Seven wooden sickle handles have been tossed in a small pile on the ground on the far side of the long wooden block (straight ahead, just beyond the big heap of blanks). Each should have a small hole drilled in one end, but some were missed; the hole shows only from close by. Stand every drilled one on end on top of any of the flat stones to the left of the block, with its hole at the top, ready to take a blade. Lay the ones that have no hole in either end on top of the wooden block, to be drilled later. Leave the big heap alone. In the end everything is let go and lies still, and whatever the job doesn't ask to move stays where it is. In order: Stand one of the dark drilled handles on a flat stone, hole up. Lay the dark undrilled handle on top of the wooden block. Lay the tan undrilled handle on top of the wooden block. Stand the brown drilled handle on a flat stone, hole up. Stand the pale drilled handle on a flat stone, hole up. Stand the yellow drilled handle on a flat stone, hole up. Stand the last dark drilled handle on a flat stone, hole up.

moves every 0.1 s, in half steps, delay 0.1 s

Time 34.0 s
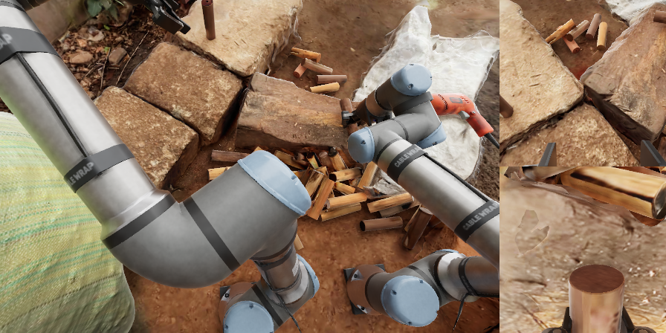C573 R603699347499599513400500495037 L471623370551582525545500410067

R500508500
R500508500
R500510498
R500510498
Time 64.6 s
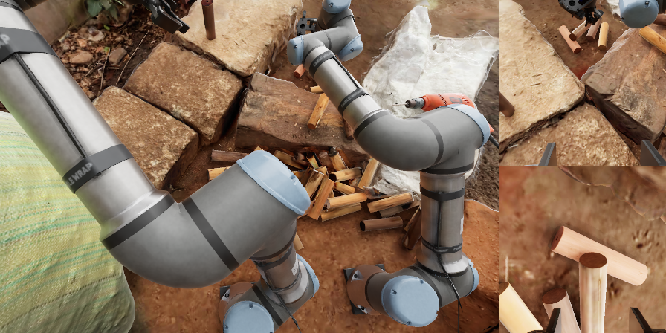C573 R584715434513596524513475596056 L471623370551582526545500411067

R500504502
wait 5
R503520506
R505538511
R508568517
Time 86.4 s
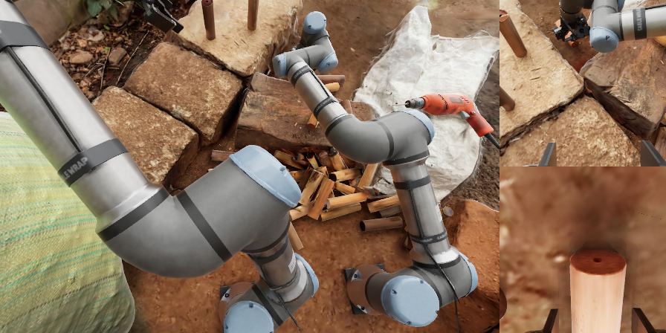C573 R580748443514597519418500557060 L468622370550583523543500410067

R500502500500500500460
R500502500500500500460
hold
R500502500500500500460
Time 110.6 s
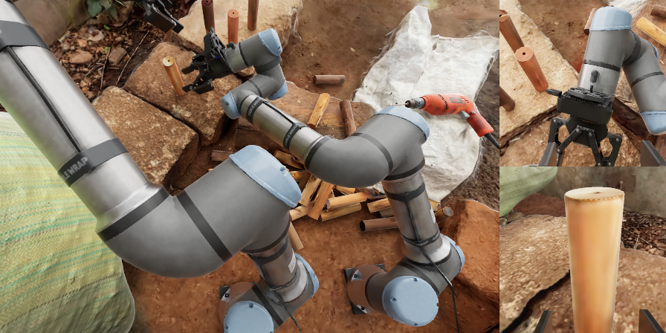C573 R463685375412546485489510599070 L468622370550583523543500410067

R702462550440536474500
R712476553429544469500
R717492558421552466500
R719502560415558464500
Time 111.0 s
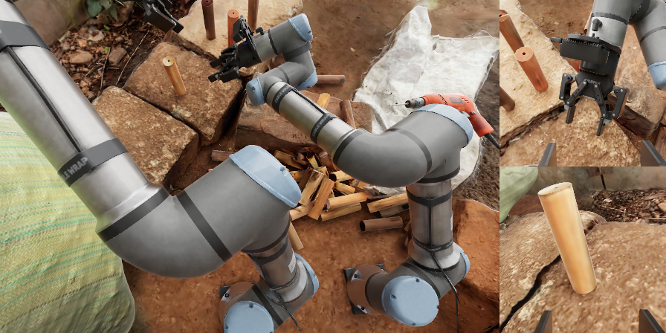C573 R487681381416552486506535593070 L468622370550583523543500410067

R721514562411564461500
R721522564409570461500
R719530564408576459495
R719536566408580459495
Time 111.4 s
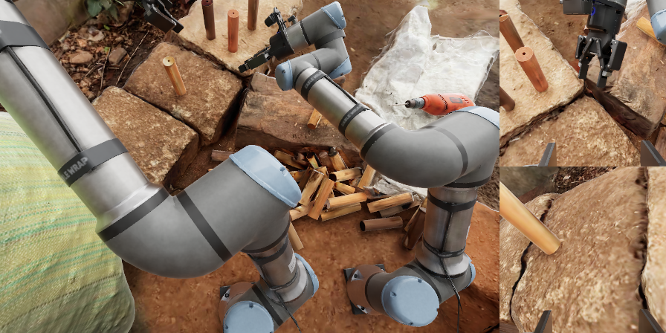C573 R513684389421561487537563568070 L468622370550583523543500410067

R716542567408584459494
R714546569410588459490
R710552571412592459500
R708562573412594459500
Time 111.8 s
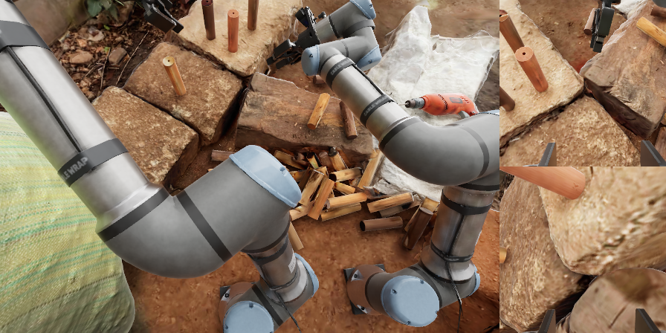C573 R539689397429569489566572523064 L468622370550583523543500410067

R706570572416598460500
R704574574418600460500
R702580574422602460500
R702584576424604460500
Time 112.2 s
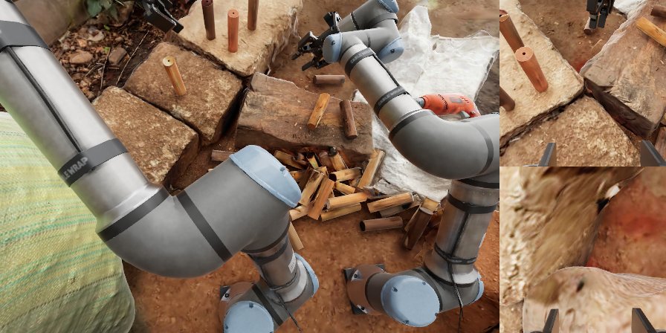C573 R564697406437577490576558469060 L468622370550583523543500410067

R700590576427606461500
R697594578431608461500
R693596577437606464500
R689598577443604466500
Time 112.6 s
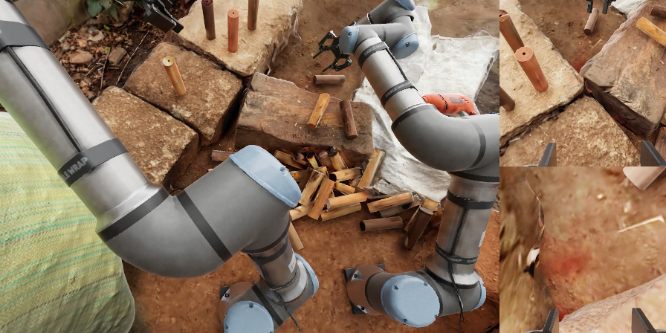C573 R587708416447584492559530425060 L468622370550583523543500410067

R674592571451592469500
R660586566458580474500
R637572556470562481500
R620562548477548486500
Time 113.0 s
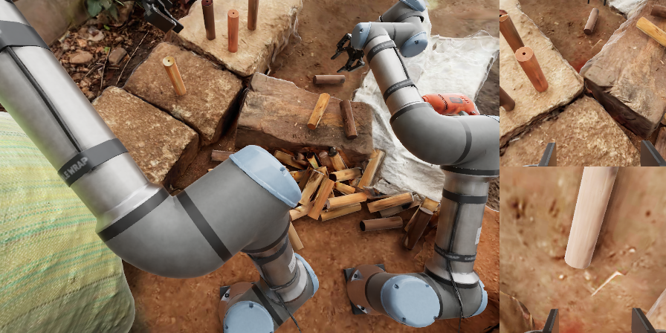C573 R608719425455589493529507405060 L468622370550583523543500410067

R593546535485532490500
R572534527491520493500
R547520517494512495500
R529512511496506498500
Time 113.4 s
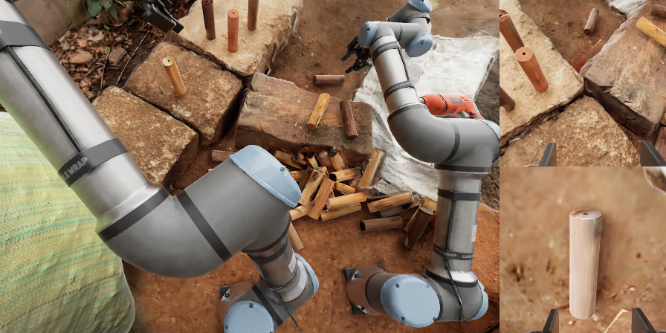C573 R619724429457590493517500401060 L468622370550583523543500410067

R516506506
R508504503
R504502500
hold
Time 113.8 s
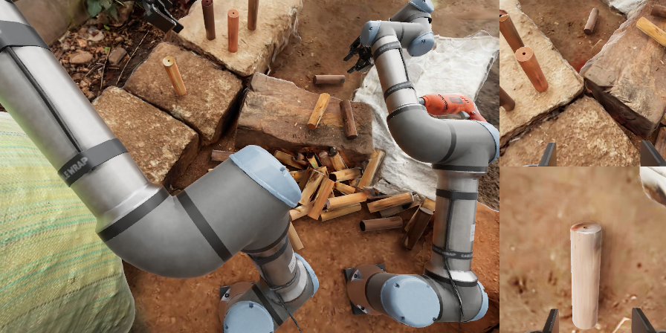C573 R620725430458590493515500401060 L468622370550583523543500410067

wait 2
R496518502
R488536503
R474566503
R461592504502502500500
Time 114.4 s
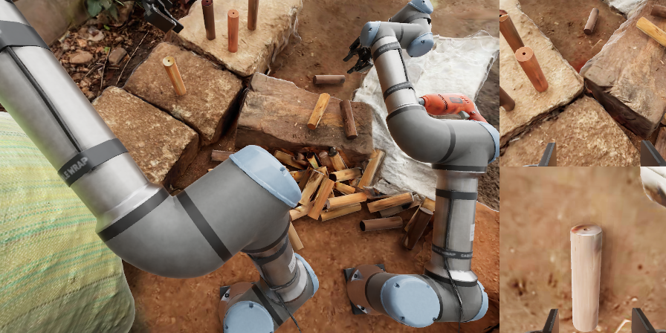C573 R620727430458590493515499401060 L468622370550583523543500410067

R452608501
R448616497
R450608495
R454598494
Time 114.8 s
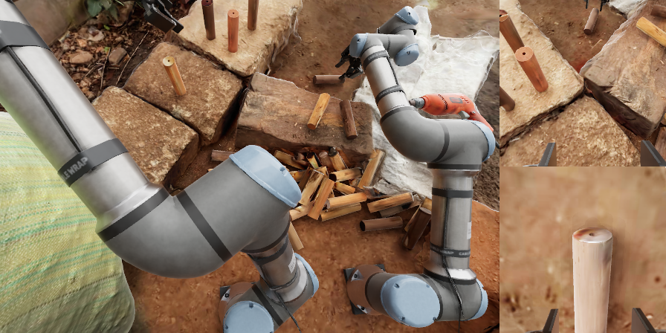C573 R614740430458590494514500401060 L468622370550583523543500410067

R462578494
R470560495
R480540496
R486524497
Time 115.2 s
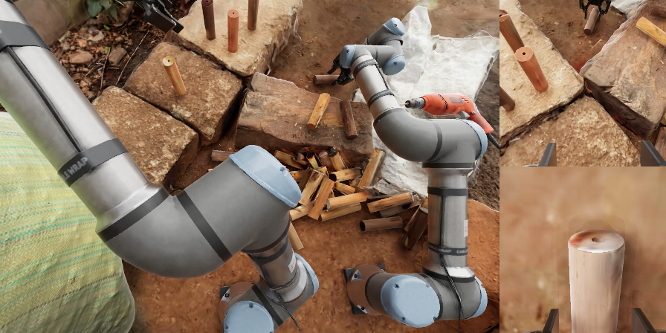C573 R610749429458590494514500401060 L468622370550583523543500410067

R492514499
R494508499
R496504500498500500460
R498502500498500500460
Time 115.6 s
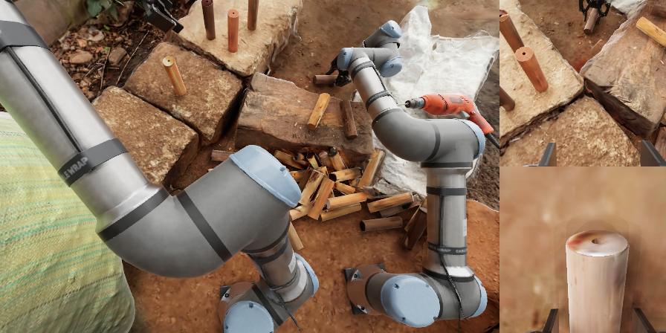C573 R610751429458590494514500401060 L468622370550583523543500410067

R498500500500500500460
hold
R498500500500500500460
R498500500500500500464
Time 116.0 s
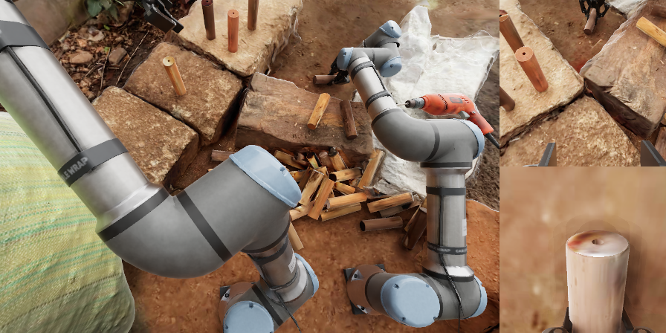C573 R610751429458590494514500401036 L468622370550583523543500410067

R498500500500500500464
R498478500500500500464
R498456500
R482410496504494500490
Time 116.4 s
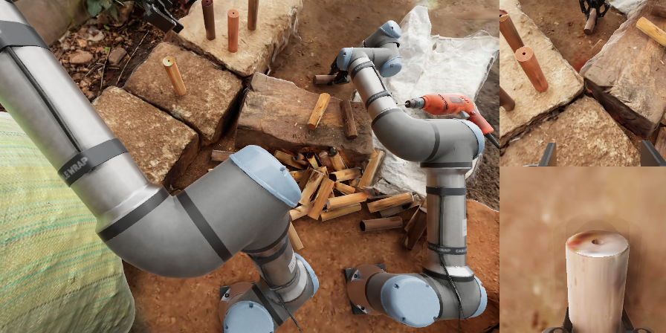C573 R610750429458590494514500401036 L468622370550583523543500410067

R466368497508488503490
R431340489519474508490
R401324484529460513490
R372324477540446518490
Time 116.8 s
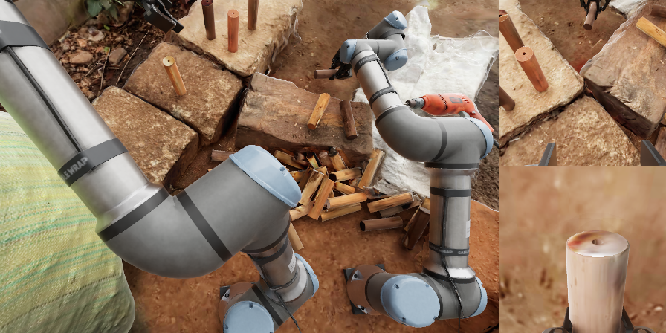C573 R605735428457590495521504402035 L468622370550583523543500410067

R352326471550438521490
R337334466558430522490
R327340459564426522490
R320348454570422521490
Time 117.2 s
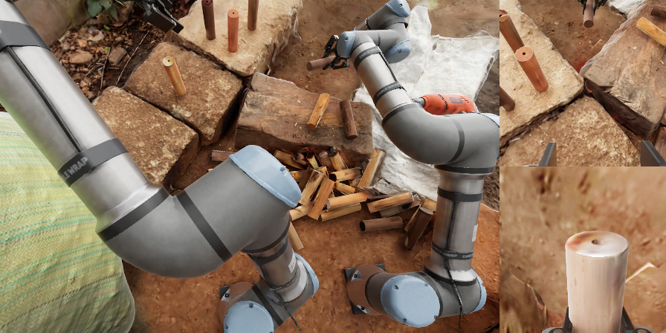C573 R587715425449586501544527414035 L468622370550583523543500410067

R314356450574420519490
R308364445579420518490
R307370443583420518490
R303378438587420515490
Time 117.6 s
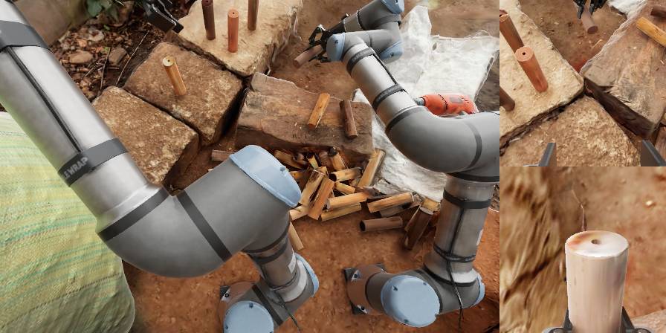C573 R564699419441580509564553445035 L468622370550583523543500410067

R301382434591420515490
R298390430595422511490
R296396426598422510490
R295404422602424508490
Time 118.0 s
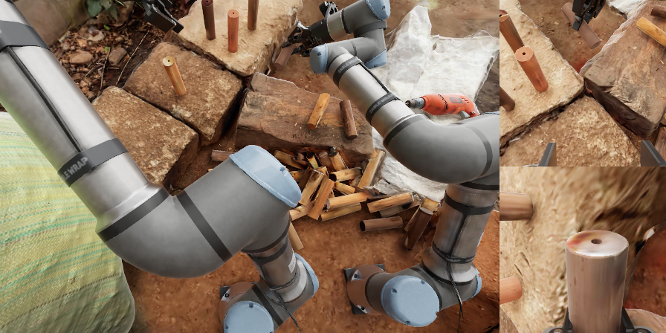C573 R540686412432572517572569492035 L468622370550583523543500410067

R293412417606426506490
R291422413608430503490
R290430411612432501490
R292444407615436499490
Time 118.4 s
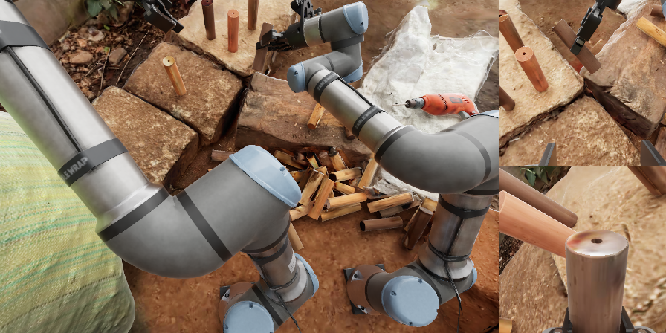C573 R515676402425561524565563544035 L468622370550583523543500410067

R294454405615440497490
R310474407609446497490
R324490412601454496490
R355516423583464496490
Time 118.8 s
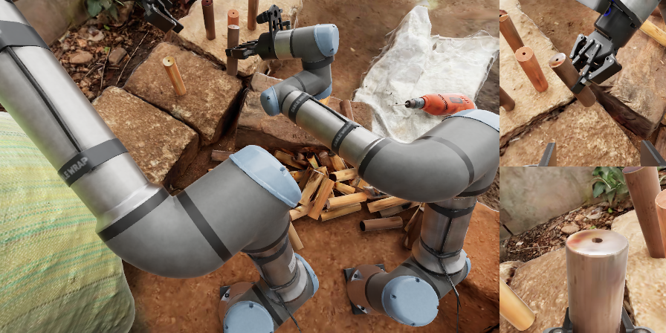C573 R491671392418549530549532581035 L468622370550583523543500410067

R382532436569472495490
R418540454549480497490
R445542468532488497490
R468532481518492498490
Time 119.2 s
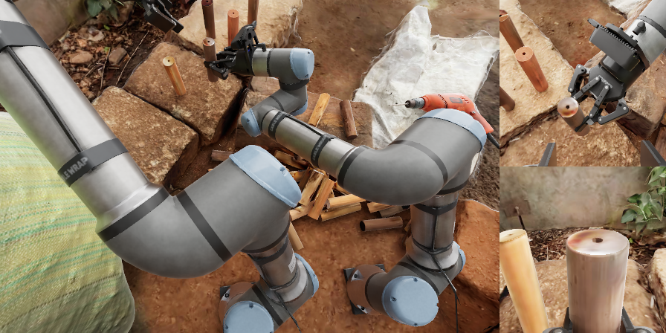C573 R478675385416542533540508591035 L468622370550583523543500410067

R483522488510496499490
R491512493
R496506498
R498504498
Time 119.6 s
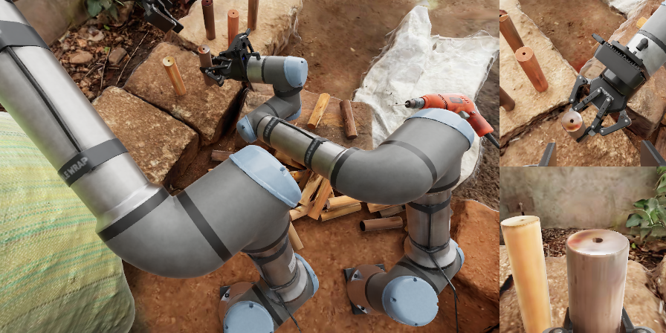C573 R476678383415541534539504592035 L468622370550583523543500410067

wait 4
R498502500
R498504500
R498506500
R498506500
R498504500
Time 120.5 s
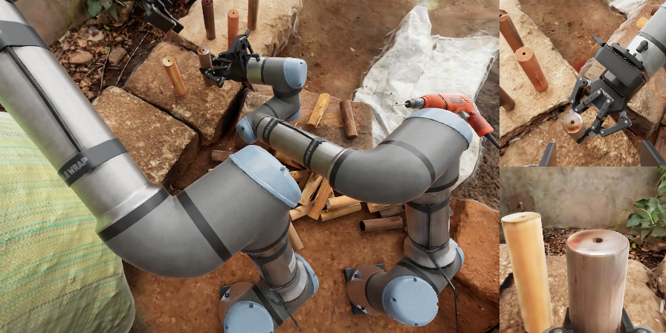C573 R476679383415541534538503592035 L468622370550583523543500410067

R500504500
R500506500
R500506500
R500508500
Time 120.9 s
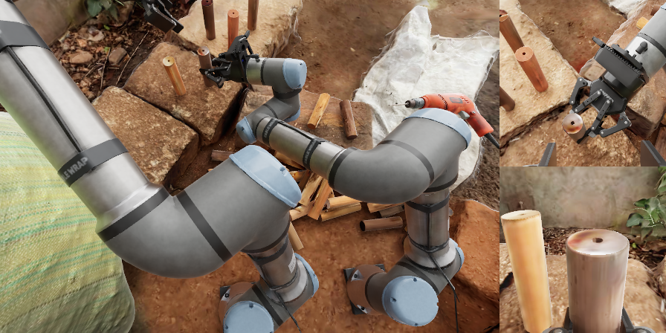C573 R476679383415541534538503592035 L468622370550583523543500410067

R500508500
R500508500
R500508500
R500500500
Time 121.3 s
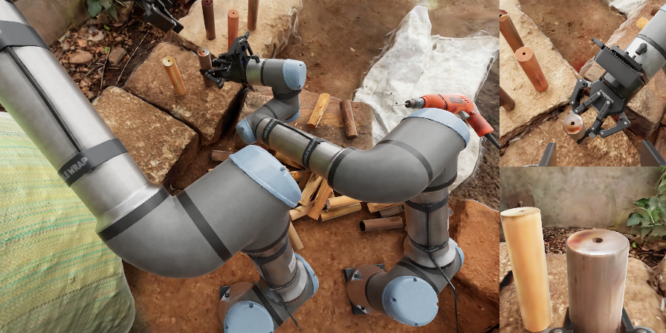C573 R476680383415540534538503592035 L468622370550583523543500410067

hold
R500498500
hold
R500498498500500500534
R502498498500500500534
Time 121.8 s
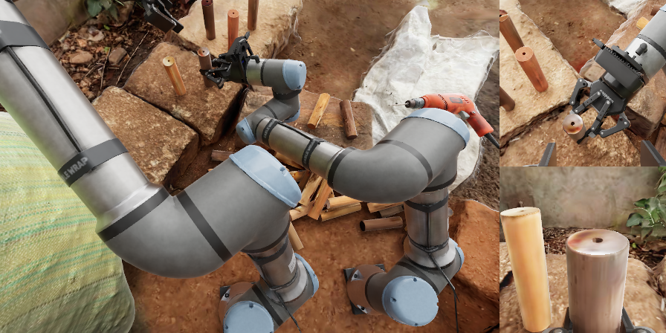C573 R476680383415540534538503592035 L468622370550583523543500410067

R502498498500500500534
R502498498500500500534
R517486494500500500529
R531474487500500500513
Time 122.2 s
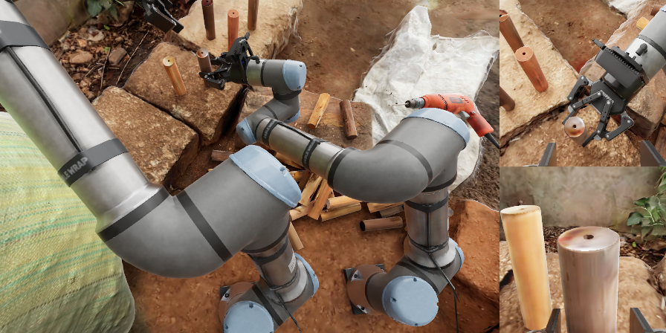C573 R476680383415541534538503592070 L468622370550583523543500410067

R563452474
R590434463
R602416446
R607402430
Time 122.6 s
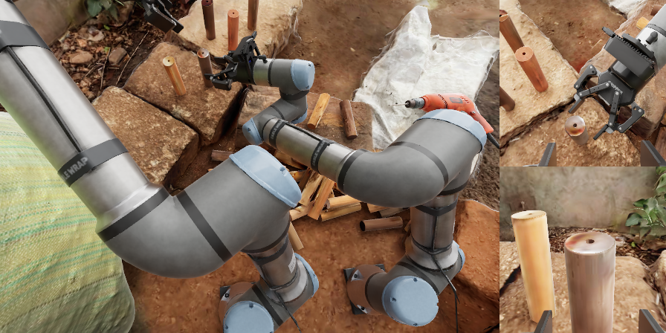C573 R484674380415541534538503592069 L468622370550583523543500410067

R604404428
R598410427
R587422436
R578432445
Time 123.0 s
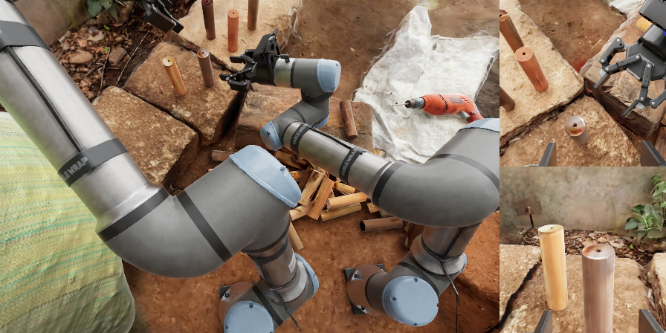C573 R496663371415541534538503592069 L468622370550583523543500410067

R560446458
R547458468
R532472479
R519482488
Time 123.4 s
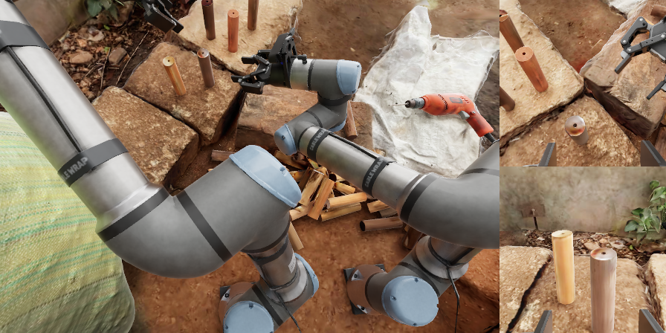C573 R503657366415541534538503592069 L468622370550583523543500410067

R511490493
R506494497
R504496498
R502496500
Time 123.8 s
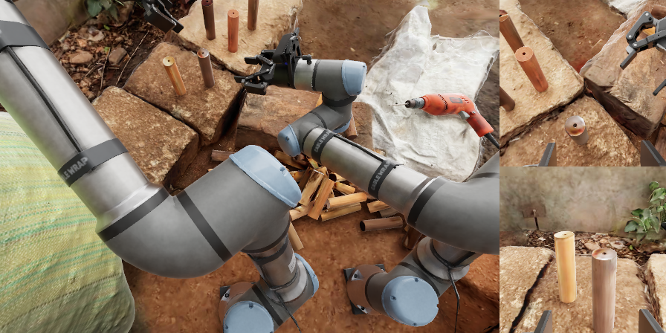C573 R504657365415541534538503592069 L468622370550583523543500410067

R502496500
hold
hold
hold
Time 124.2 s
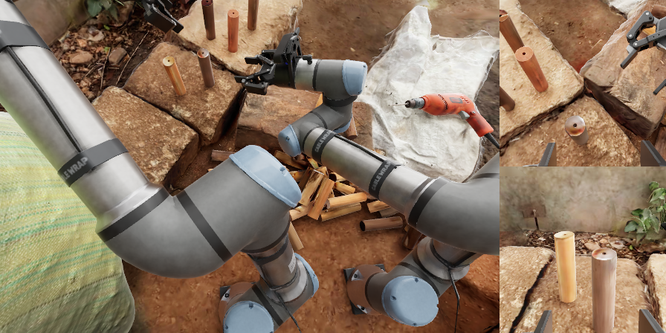C573 R504656365415541534538503592069 L468622370550583523543500410067

hold
hold
hold
hold
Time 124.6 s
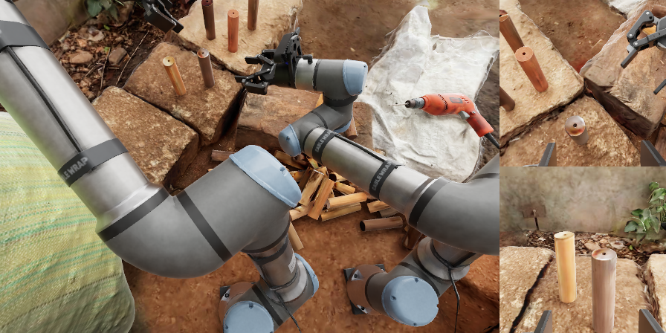C573 R504656365415541534538503592069 L468622370550583523543500410067

hold
hold
hold
hold
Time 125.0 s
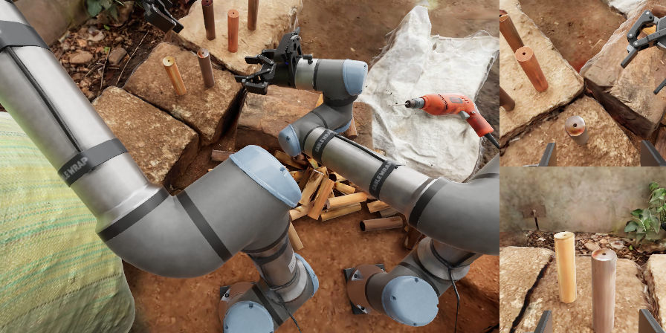C573 R504656365415541534538503592069 L468622370550583523543500410067

done
